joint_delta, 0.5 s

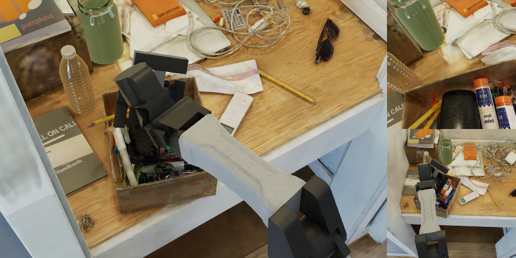R joints 17 148 139 -32 22 37, 638 148 117, 78 -16 -61, -39 -88 -26, 68. Camera 72 322 940, 50 -25 -83, -45 -89 0

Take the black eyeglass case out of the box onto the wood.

R499522488511495497499
